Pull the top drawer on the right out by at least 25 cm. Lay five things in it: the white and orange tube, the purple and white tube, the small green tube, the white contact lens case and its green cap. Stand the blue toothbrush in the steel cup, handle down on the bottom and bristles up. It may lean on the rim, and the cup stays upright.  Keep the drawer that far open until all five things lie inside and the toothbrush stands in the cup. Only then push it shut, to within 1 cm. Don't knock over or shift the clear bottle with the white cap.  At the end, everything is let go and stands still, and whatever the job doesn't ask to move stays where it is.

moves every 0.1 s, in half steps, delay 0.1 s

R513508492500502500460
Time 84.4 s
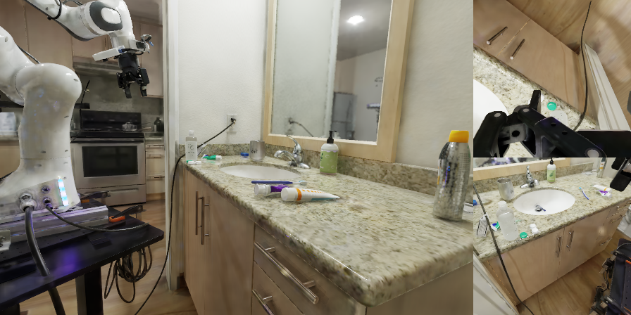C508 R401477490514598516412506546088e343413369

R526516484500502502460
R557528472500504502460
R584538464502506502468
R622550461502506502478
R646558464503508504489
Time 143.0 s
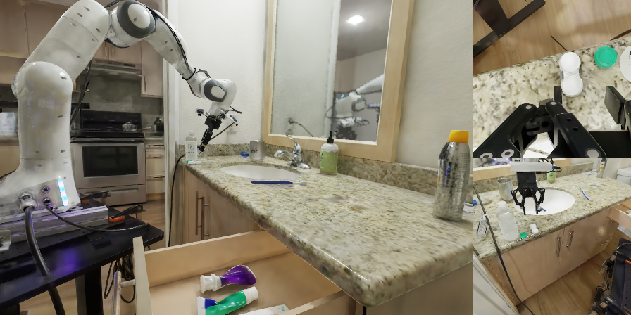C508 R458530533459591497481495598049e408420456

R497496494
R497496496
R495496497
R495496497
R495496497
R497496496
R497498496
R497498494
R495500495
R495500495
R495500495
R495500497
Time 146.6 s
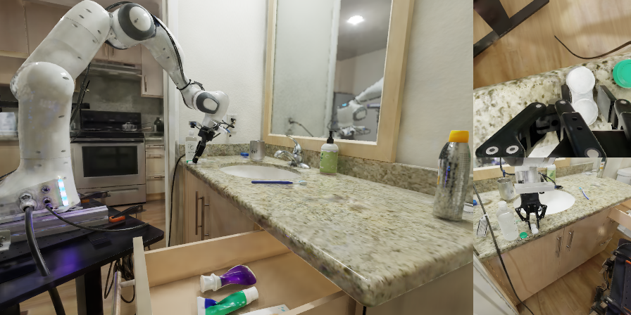C508 R450545531461592495479496598030e407421458

R504496501500500500475
R504498499500500500478
R502502498500500500481
R497506492498500502490
R497508492
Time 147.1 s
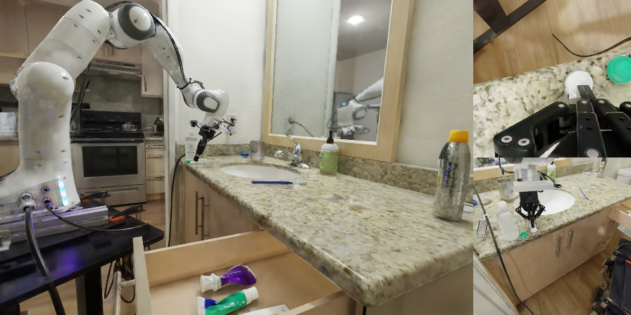C508 R451543532461592496479495598000e407421458

R497508492
R497508492
R497508492
R497508492
R497506492
R497506492
R497506492
R497490494
R498474498
R499448494
R501422490498496500500
R508414469
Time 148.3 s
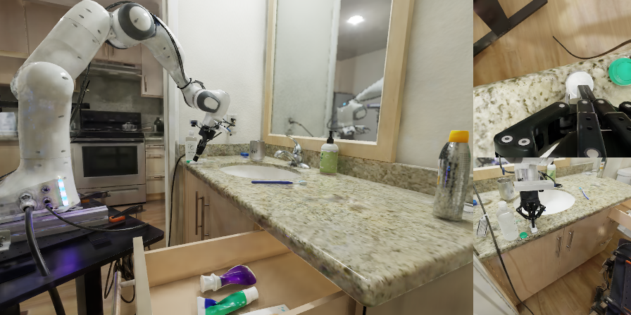C508 R451542531460591496479496598000e407420457

R513414448
R520430406499494496500
R521448370497494496500
R520460338497492496500
R518464320497492496500
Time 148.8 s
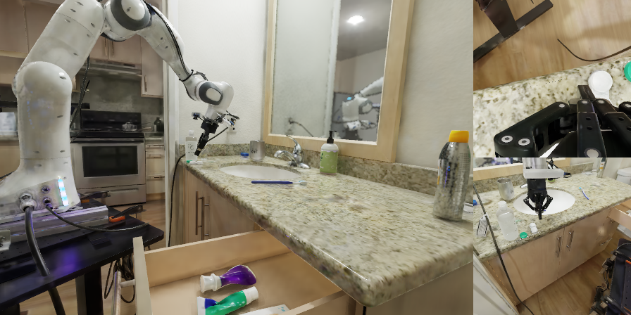C508 R455535520459591495478495597000e406415451

R517464312499492494500
R516464310499492494500
R515466314501492492500
R516472318501492492500
R516476320503492492500
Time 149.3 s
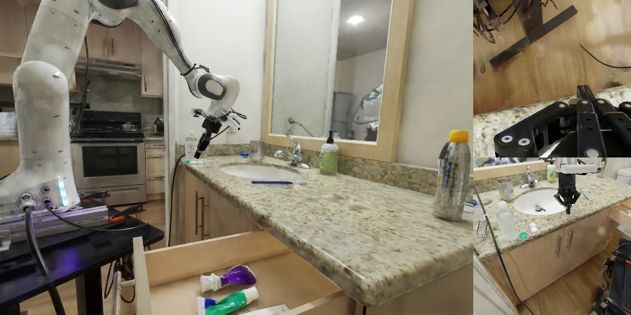C508 R460533486457590493475496597000e403407438

R518480322503492492500
R518484324503492490500
R521488326501490490500
R521492328501490490500
R521494330501490492500
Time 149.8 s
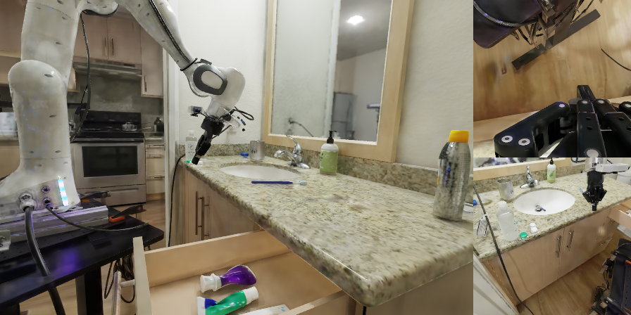C508 R465534452458590492471496596000e400403428

R521498332503492492500
R523502331501492492500
R525506331501490492500
R525510331501490492500
R528518333499490492500
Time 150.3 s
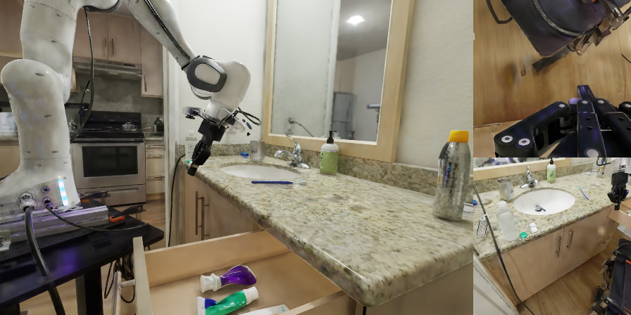C508 R468537419458590491468494595000e402403420

R530526332499490492500
R530534334497490492500
R532538334497490494500
R536544334495490495500
R541546331495490495500
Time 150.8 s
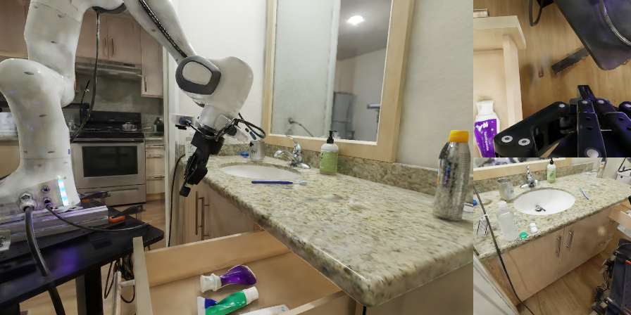C508 R470545388460591492465493593000e408406415

R543554331495488497500
R544560333495488497500
R543566345495490497500
R543572359495492497500
R542580395497492496500
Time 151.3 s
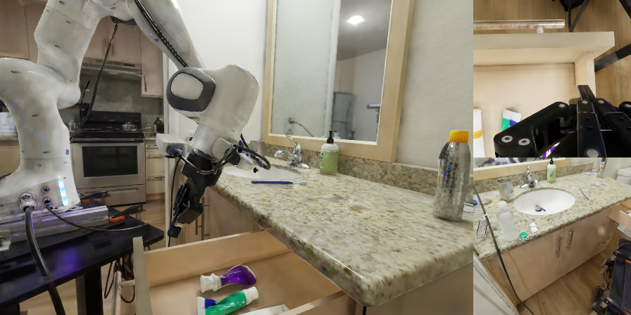C508 R472557358460591489461494592000e422415409

R542588426497492494500
R541590462499492494500
R540588484499494494500
R540568495499496494500
R540548497499498492500
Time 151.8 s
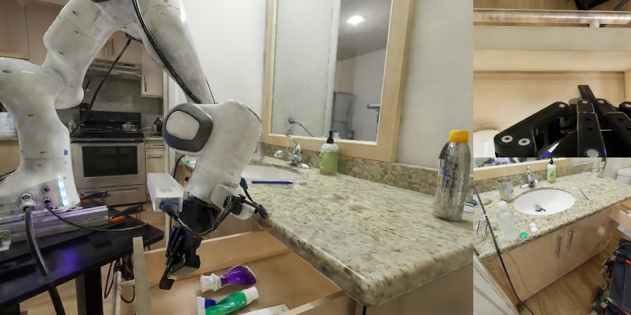C508 R472573346460591487458494590000e433427404

R540520495499498492500
R540500495499500492500
R538488495501500492500
R536484497501500490500
R534484497501500492500
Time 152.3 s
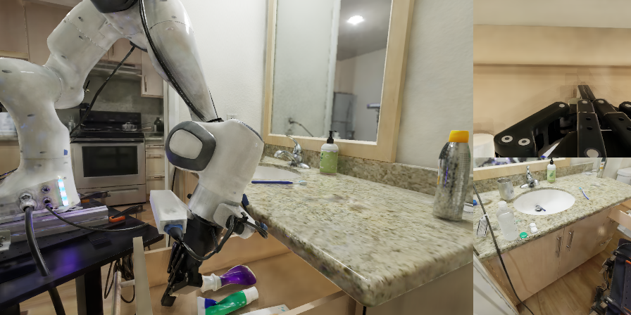C508 R473581346459590486457495590000e437433404

R532484500501500492500
R526486500501500492500
R516488502
R506490503
R501492504
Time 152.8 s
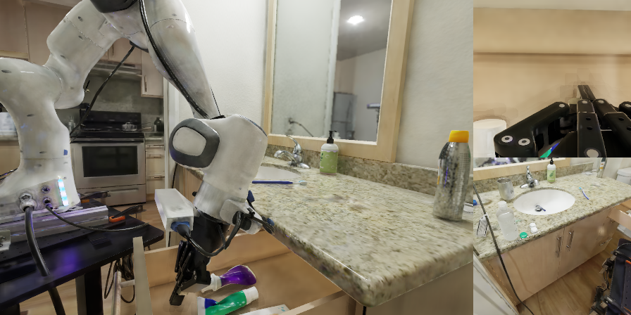C508 R477580345463592486456496590000e437433404

R497494505
R495498505
R492500503
R492500503
R494500503
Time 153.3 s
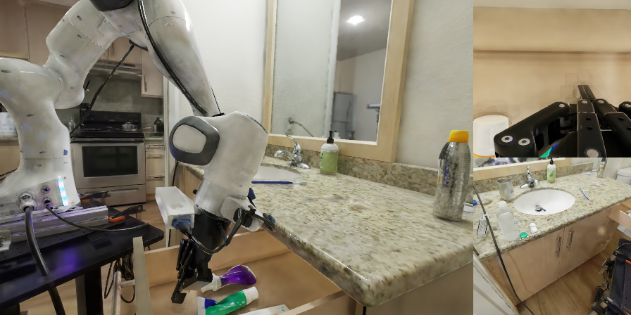C508 R477579345463592486457496590000e437432403

R496500503
hold
hold
hold
hold
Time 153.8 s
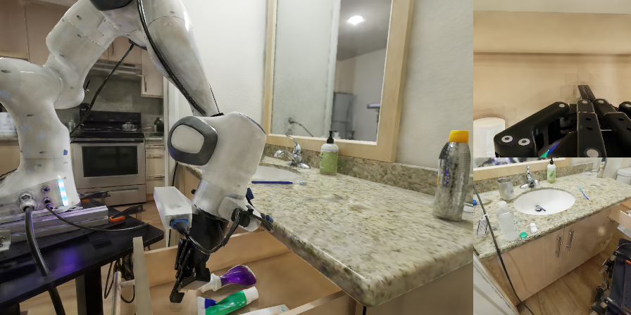C508 R477579346463592487457496590000e436432403

hold
R504484501
R509466505
R518434514
R521406521500502502500
R520378544500504502500
R516360560
R506370590498506502500
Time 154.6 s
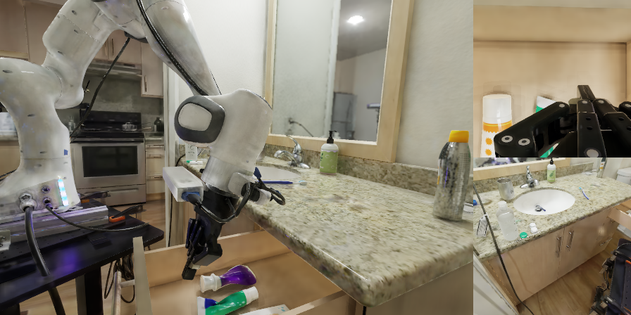C508 R482570349466593488456496590000e433426405

R495384612496508503500
R478414636496510503500
R466436650496510503500
R459452659496510503500
R458458663496510503500
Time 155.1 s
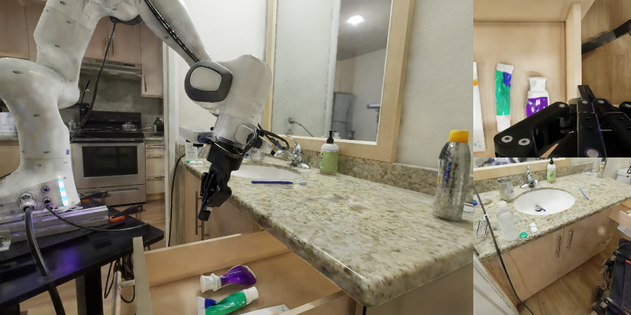C508 R485550374469595492459494591000e419412412

R460458665496512501500
R462456665496512501500
R462456665496512499500
R462456665496514499500
R462456667498514498500
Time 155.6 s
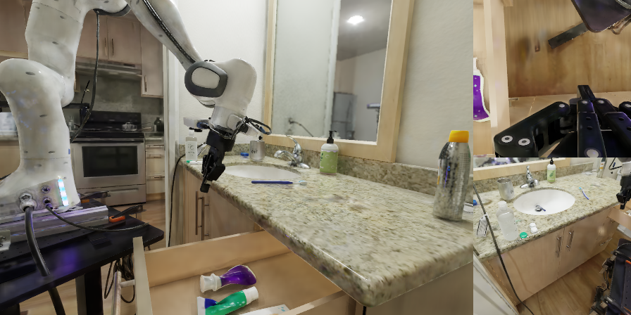C508 R480544407471595494461494592000e407405418

R464458666498514498500
R464458666498514500540
R466460664498516500540
R466462664498516500540
R466464664498516500534
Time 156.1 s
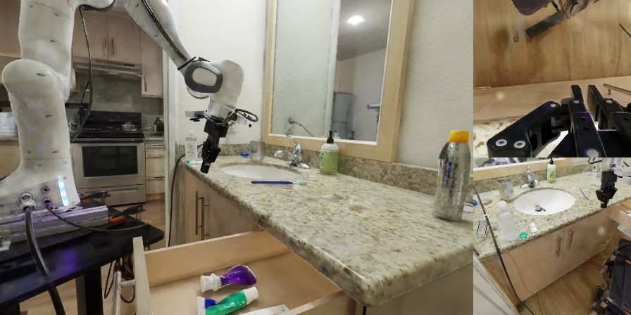C508 R475537440474597496465494593018e399401423

R468464664498516500525
R472462665498514498515
R476462667498514498506
R479462668498514498500
R479464670496516501500
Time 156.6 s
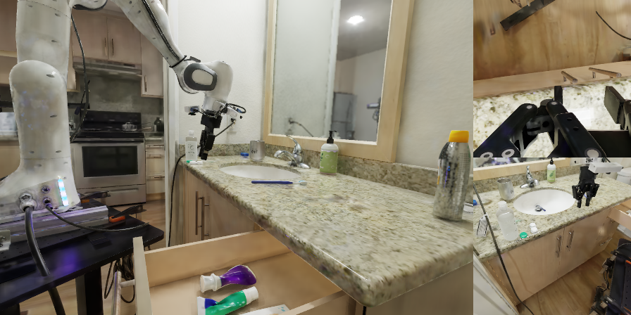C508 R469531472478598500469493595048e394401427

R481468672496516501500
R483472672496516501500
R483478674494514503500
R485482670494514503500
R486486665494514503500
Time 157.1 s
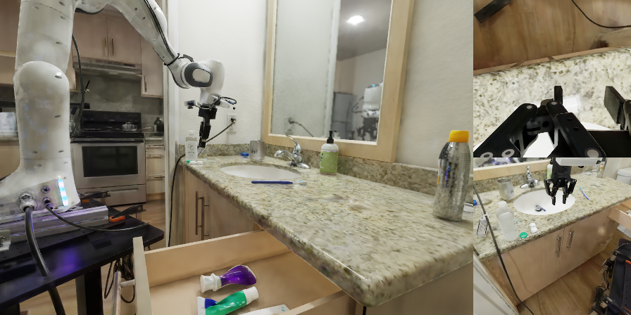C508 R463522504483598503473492596048e393402434

R489498645494514503500
R493508624492512503500
R494536592493512505500
R495560567492512503500
R498568543492510503500
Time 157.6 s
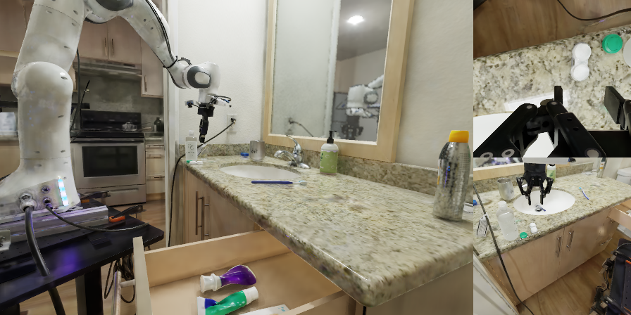C508 R459520528485599505477491597048e395406443

R500568530494510503500
R505550522494508503500
R506532517494508503500
R508520515496508501500
R508514515496508501500
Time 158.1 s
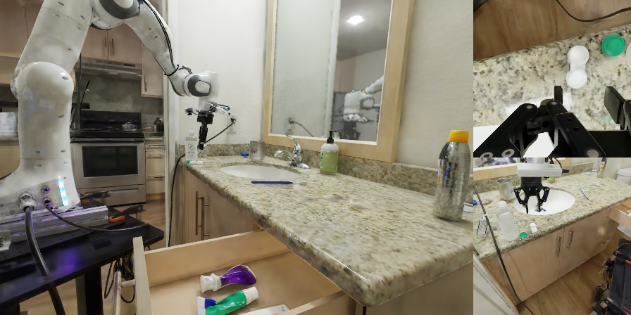C508 R458528530484599504478493597048e398409447

R506514515496508501500
R506514513496508501500
R506514511496506503500
R505512507
R505508503
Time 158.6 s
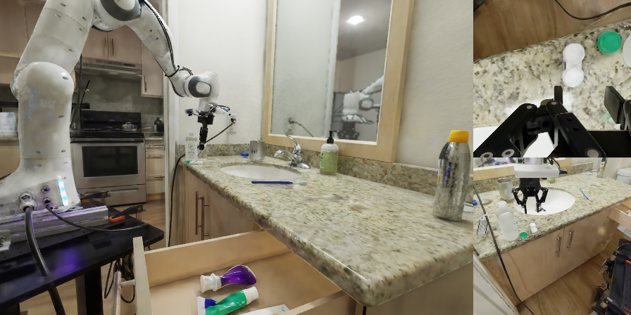C508 R459529532484599504481493598048e399410448

hold
R499496496
R497494494
R495494495
R495496495
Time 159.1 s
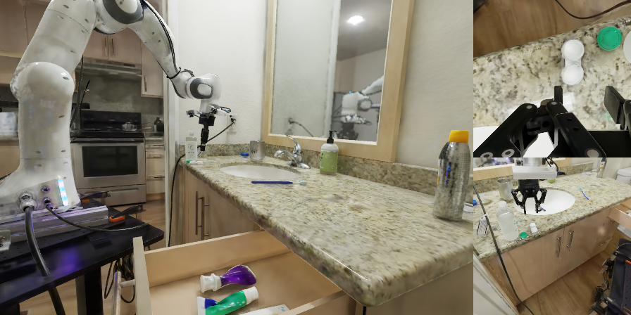C508 R460530533483599503481494598048e400411450

R495496497
R495496497
R497496496
R497496496
R497496496
R495512497500498500500
R492530497
R490554497500494500500
R488574498500494498500
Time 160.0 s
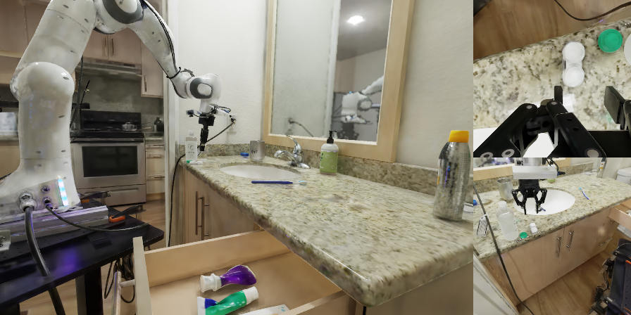C508 R459531532483598502481495598048e400411450

R492580503502494498500
R497576505504494497500
R499564506504494497500
R501552508506494497500
R501538510506496497500
